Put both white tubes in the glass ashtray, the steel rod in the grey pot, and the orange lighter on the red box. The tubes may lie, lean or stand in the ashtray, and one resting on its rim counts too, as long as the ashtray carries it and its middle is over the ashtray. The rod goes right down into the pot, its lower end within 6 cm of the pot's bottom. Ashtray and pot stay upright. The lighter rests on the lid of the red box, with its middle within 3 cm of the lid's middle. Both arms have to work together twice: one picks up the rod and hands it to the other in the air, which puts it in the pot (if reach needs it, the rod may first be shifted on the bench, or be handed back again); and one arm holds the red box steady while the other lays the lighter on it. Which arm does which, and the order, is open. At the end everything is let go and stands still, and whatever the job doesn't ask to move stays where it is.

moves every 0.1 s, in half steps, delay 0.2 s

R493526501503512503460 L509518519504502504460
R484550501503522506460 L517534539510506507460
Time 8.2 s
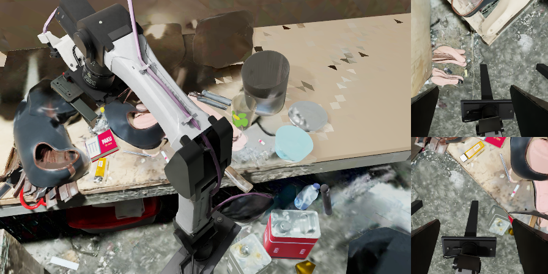C553 R445642370460588525556502583087 L367640259463589526559501581087

R477590496504544510473 L537556569518510516460
R471612492509560516500 L552564585526512525460
R473628489509576519500 L565572596532512525460
R475636494508584517500 L566580594530510524480
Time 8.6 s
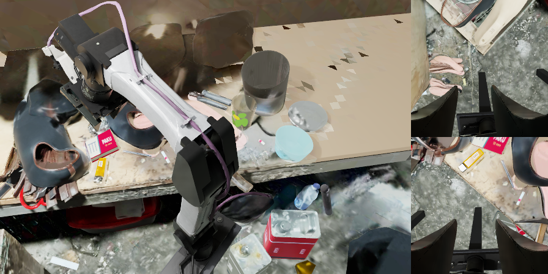C553 R440654372460586531564502577045 L368650268459585533564501577030

R475638499509590519500 L562586595529510519500
R474638505511592520500 L559590595528508521500
R476630509512592519500 L556586595528506521500
R477630513512588519500 L555584594528506521500
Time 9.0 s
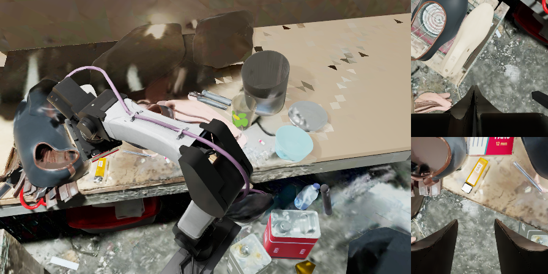C553 R432683369468580550589506546044 L380667290452568556574497567000

R484596512512572516500 L551580592528504521500
R493560512511556515500 L549584594526504522500
R494518517512536513500 L549594594521506522500
R494500514510522510500 L549600594518506522500
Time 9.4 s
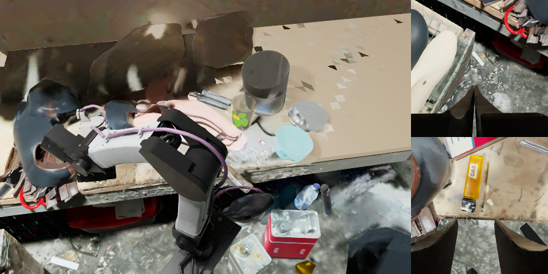C553 R429703369485578561599509513044 L390679311450546573581495558000

R498494510507512504500 L548594595516506523500
R497494506506508503500 L548592595515506525500
R497496506504506502500 L537578575508504523500
R496496504506504500500 L526562557505504520500
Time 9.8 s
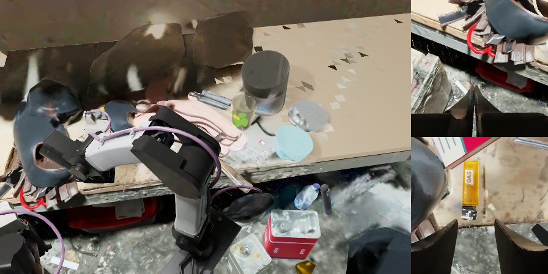C553 R429703370487576564599512505044 L400693330452526584586494551000

R496496504 L509518541505500514500
R496494504 L500490530505500511500
R496494504 L497478520507498507500
R496494501 L498478518505498506500
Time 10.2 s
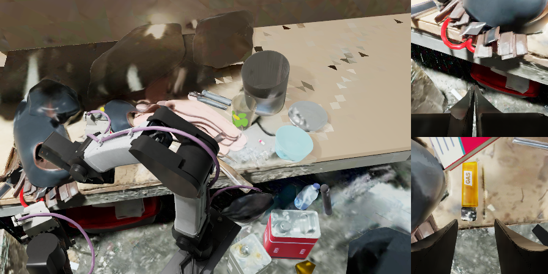C553 R429704370489575565599512504044 L404704336452523585587500549000

R496494501 L499480517505500506500
R496496501 L501482516504500504500
R496496501 L500488511
R496496501 L501492507
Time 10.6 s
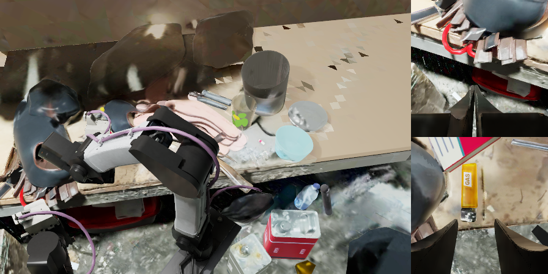C553 R429703370489575566599511504044 L403702337451521585587501550000

R496496501 L500498503
R496496501
R496496501
R496496501
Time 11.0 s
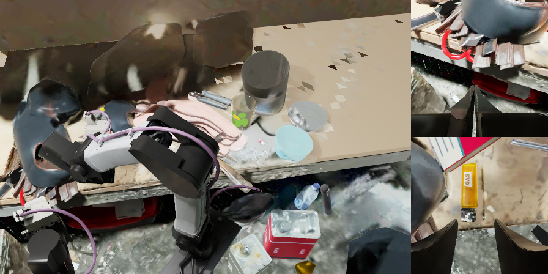C553 R429703370489575566599511504044 L403701338451520585587501550000

R496496501
hold
hold
hold
hold
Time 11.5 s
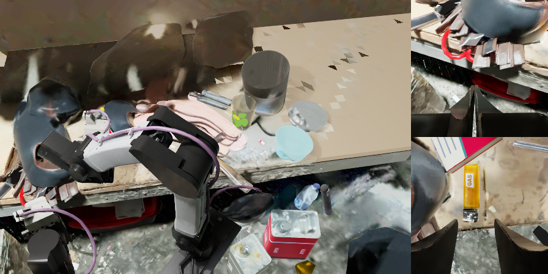C553 R429703371488574566599512504044 L403701338451520585587502550000

R493512501499504501500
R483522502499506501500
R486532505499506501500
R490534507
R498532507
R507538507
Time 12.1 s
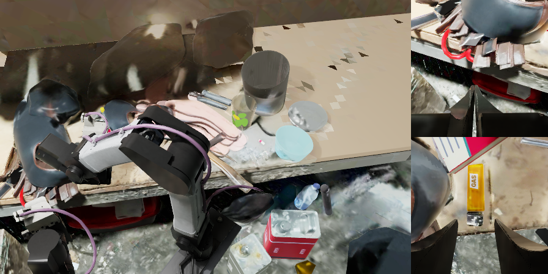C553 R425706371488574566599513502044 L403701338451520585587502550000

R515534505
R523530498497504494500
R526526495497502491500
R526526495497502491500
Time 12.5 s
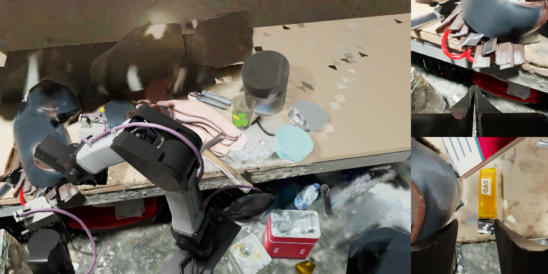C553 R423708373486573567599516503044 L403701338451520585587502550000

R527524497497504491500
R527524497497504491500
R526524495496502493500
R519518496497502494500
R507504502
R506502500
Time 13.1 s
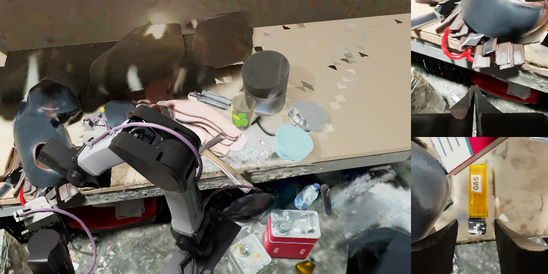C553 R425711372489574566599513502043 L403701338451520585587502550000

R506502500
R506502500
R506502500
R506502500500500500460
R506502500500500500460
R499498499499500501477
R497498497499498501479
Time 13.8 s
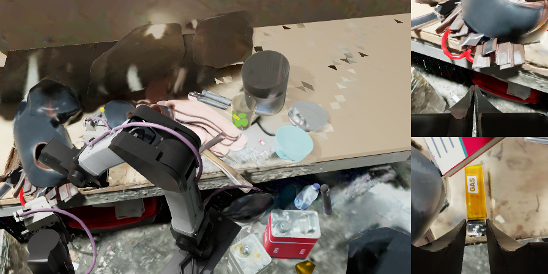C553 R426711372490574567599512501022 L403701338451520585587502550000

R497498497499498501479
R496498496499498501479
R500472489
R502446482
R498424486500486503490
R480404499504474513490
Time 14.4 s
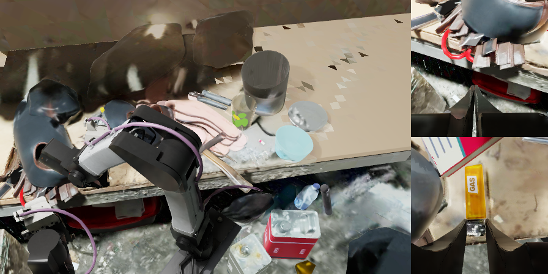C553 R428711372493575566600509500022 L403701338451520585587502550000

R465398519508444514490
R468406530508418509490
R473424536508398500490 L522498521
R482444525509384489490 L543498540
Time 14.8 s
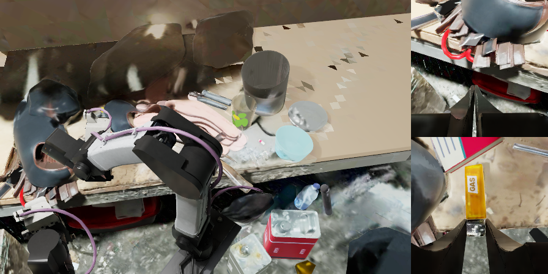C553 R429701373482574565598513512022 L403701338451520585587502550000

R478454521509374489490 L565496560
R468450524511368495490 L569498567503498500500
R455442534515364505490 L560496573503494500500
R446442539515364508490 L551498575501492501500
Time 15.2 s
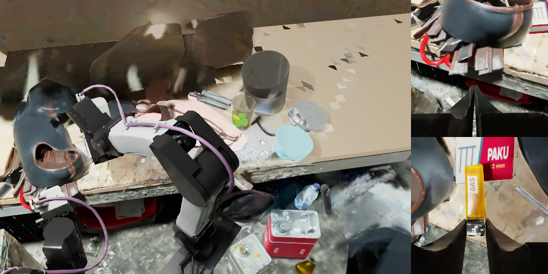C553 R432696381457577547580509559022 L413701348454520586588502547000

R448458538515362510490 L537496580501492501500
R448464541516364515490 L528494586503494500500
R448468544519364520490 L514496591503494500500
R447472549523366525490 L507498595
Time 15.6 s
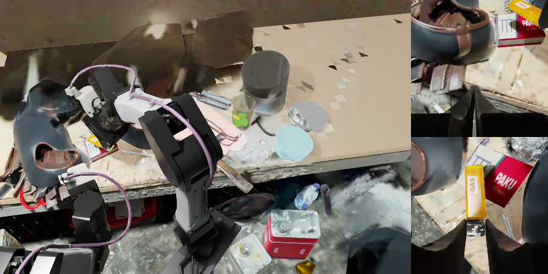C553 R431696389442580512536512593022 L421700363453519586588502548000

R447480555526368531490 L498500595
R448488562527370535490 L490498594
R450490561529386536490 L484498586
R453494558530400538490 L479498577
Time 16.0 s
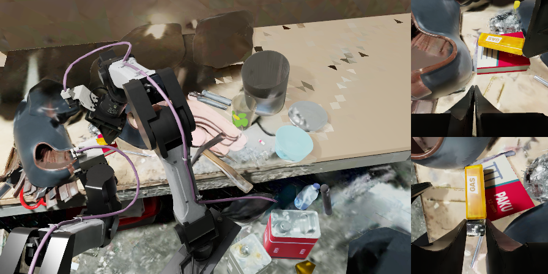C553 R430698394446579471477519595022 L423700380452519586587502548000

R458486542527432535490 L477502546
R462480533523460530490 L481506521
R470474517516478523490 L489508505
R474474510509488519490 L493508501
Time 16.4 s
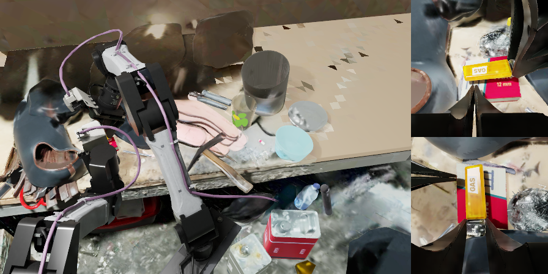C553 R427701401453577457441509580022 L421699389451517585587501550000

R476476506505492514490 L493508501
R477476505504496513490 L493508501
R479482504502498511490 L493508501
R486490500500498508490 L494506500
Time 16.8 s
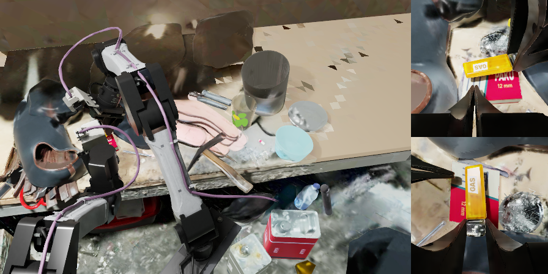C553 R426699402451576458437503578022 L421699389451518585587501550000

R490492501
R494496500
hold
hold
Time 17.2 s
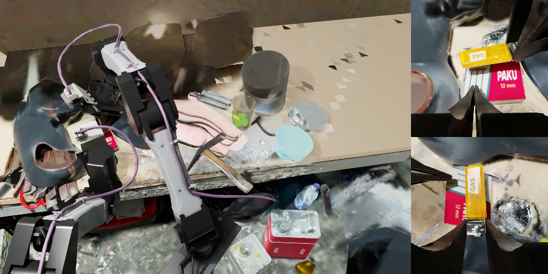C553 R424697402448574458437500577022 L420700389451518585587501550000

R503504497
R503504497
R501504499
R501504499
R501504499
R501502499
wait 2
L503510503
L506522503
L506530503
L506532503
L506516503
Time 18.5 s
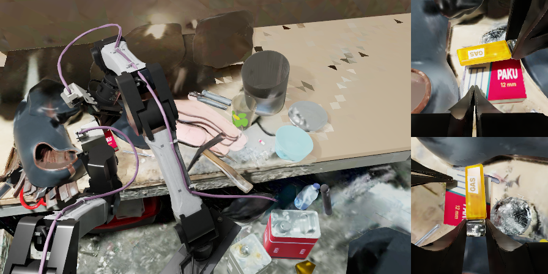C553 R424697402448574458437500577022 L420703389451519585587502549000

L506516500
L506516497
L506516497
R506522497 L506516497
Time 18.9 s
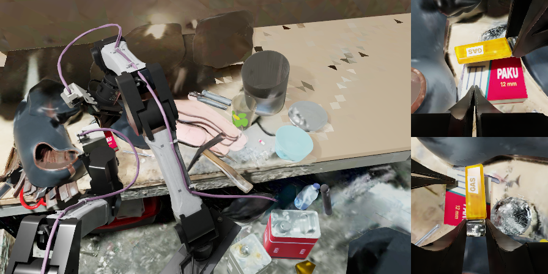C553 R424697402448574457437500577022 L420703390451518585587501549000

R509542497 L506516497
R509548495 L503516497
R504540496 L502516496
R504524499 L500516494
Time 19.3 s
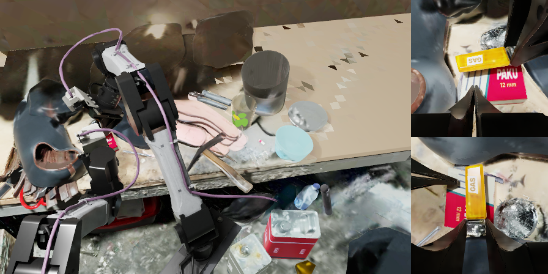C553 R425702401449574456437502577022 L420703390451517586587501550000

R503514500 L500514494
R501508501 L499514496
R501508501 L499514496
R501508501 L499514496
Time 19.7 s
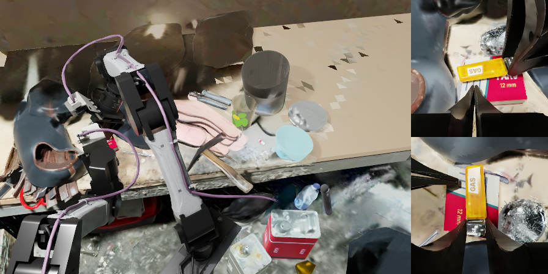C553 R425704401449574456437502577022 L420703390451517586587500550000

R501506501 L500514494
L500514494
L499514496
L499514496
L499512496
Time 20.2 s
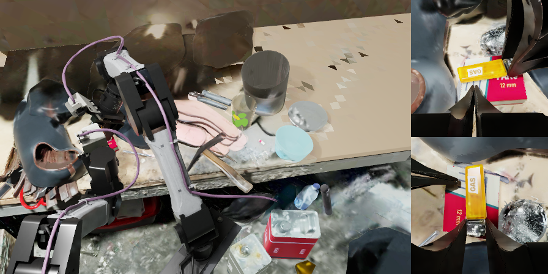C553 R425705401449574456437502577022 L420703390451517586587500550000

L499512496
L499512496
R501498501501500499514 L500512494
R501498501500500500512 L502512496
R500498500500500500510 L499512496
L499512496
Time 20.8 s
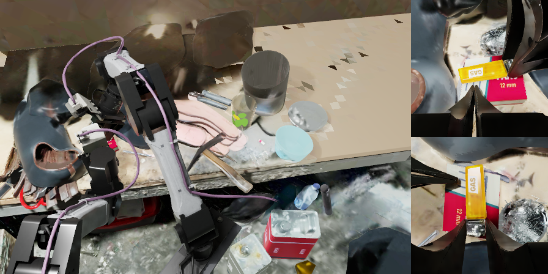C553 R425705401449574457437502577033 L420703390451517586587500550000

L499512496
L499512496
R499478501 L500512494
R499458501 L500514494
R498436504503502500500 L502494493
R495422510508504500500 L503476489
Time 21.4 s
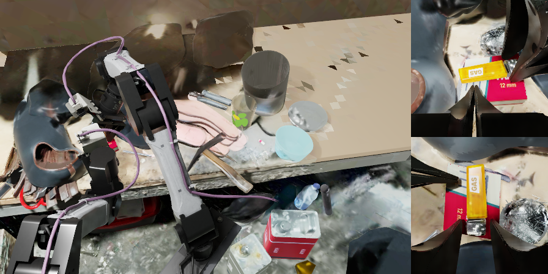C553 R426704400450574455437504577033 L420703390451517586587500550000

R507440502515524489500 L514474457
R520458492522542479500 L526470426
R540472476524564467500 L540472399
R551486461520576457500 L546464394501498499500
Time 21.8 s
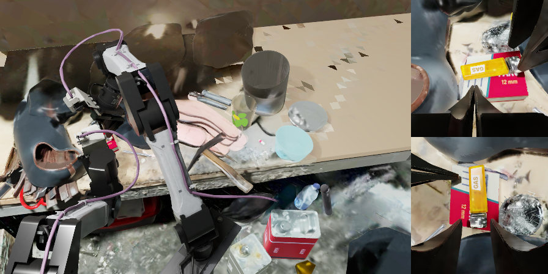C553 R427700402449578464443500582033 L421704385451519585587502549000

R555500457517586451500 L539426419511498498500
R561510460516592450500 L532426440513498496500
R563514465519594450492 L517424471516498496500
R565510470523594451492 L507424490517496495500
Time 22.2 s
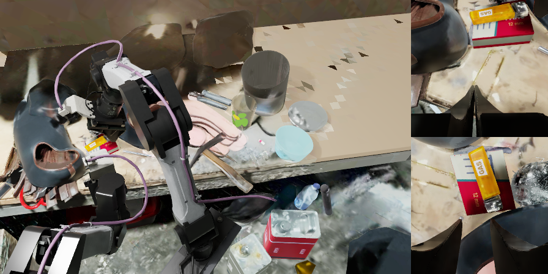C553 R432700396457589488469497595033 L427709370452525584587507548000

R554502482523578460495 L504424502517498495500
R543494493522564471500 L506424503517498495500
R525486504519542485500 L506424503519498496500
R513480505516526493500 L504422504519498496500
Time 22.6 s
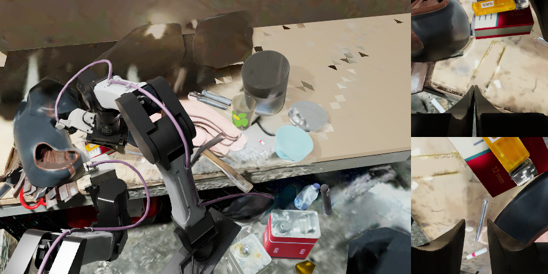C553 R441705390483598509509492599026 L428709367451525584587507548000

R504478504513514499500 L505424509519498496500
R498478504510508502500 L504430510517498495500
R497478503510504502500 L503450509513500496500
R496478501508504503500 L501474504507500499500
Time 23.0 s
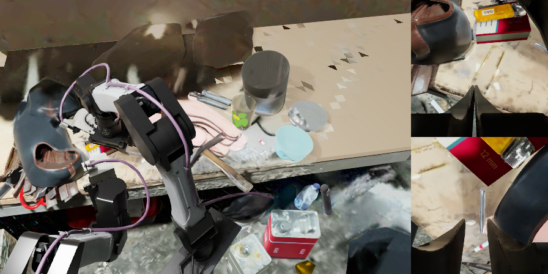C553 R443705390488598514518489598026 L428703367451522584587504549000

R496482501507502502500 L500494503
R497490500
hold
hold
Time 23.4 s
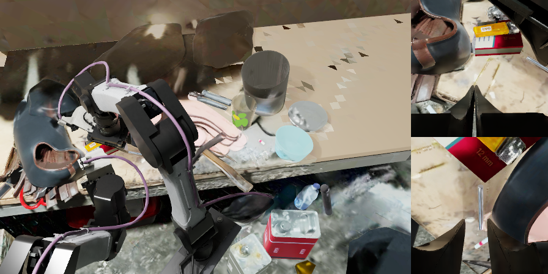C553 R443703390487598517519485597026 L428699367451520585587502550000

hold
hold
R500516506
R501530510500502500500
R501544510
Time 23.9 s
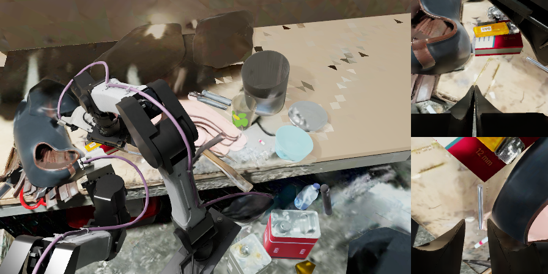C553 R442703391487597518520484597026 L428699367451520585587502550000

R504554507
R507548504495502494500
R511540498493502493500
R511528498493502493500
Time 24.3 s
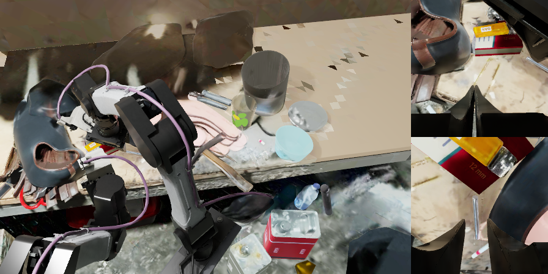C553 R441706392484596521520482596026 L428699367451520585587502550000

R510524499495502494500
R508524500493502496500
R510524499493502496500
R507520499494500497500
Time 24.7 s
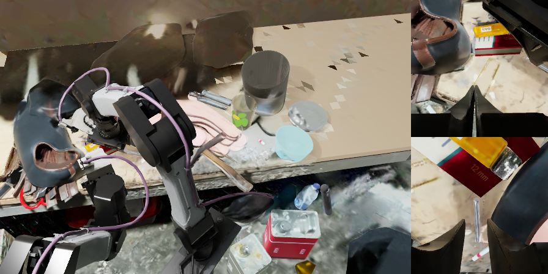C553 R441707392485597520520483596026 L428699367451520585587502550000

R504512499
R503506500
R503504500
hold
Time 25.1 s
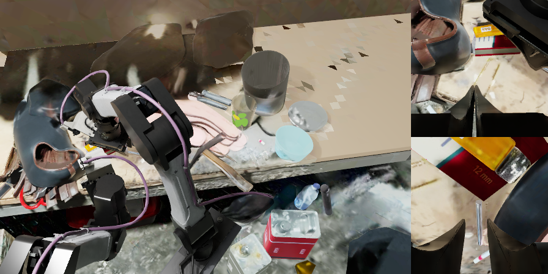C553 R442709392487597519520484597026 L428699367451520585587502550000

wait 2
R497508500
R496514501
R494518500
R496520498
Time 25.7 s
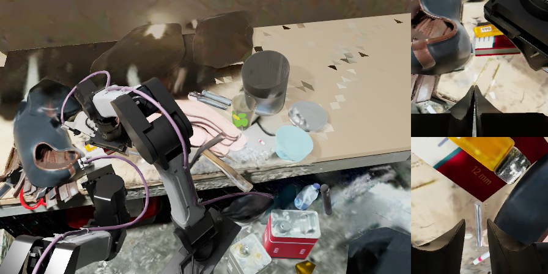C553 R442711392487597519520484597026 L428699367451520585587502550000

R496512498
R497506497
R497504497
R497504497
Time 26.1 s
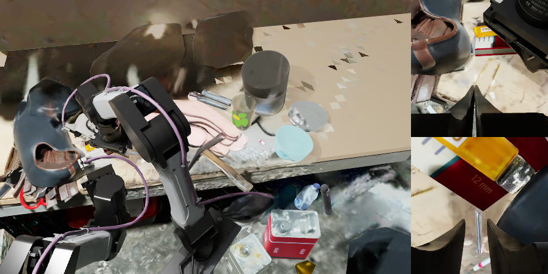C553 R442712393487597519520484597026 L428699367451520585587502550000

R497504497
R497504497
R497504497
R497504497
R497506497499500499486
R497506497499500499486
R499506499499500499492
R500506500
R500506500
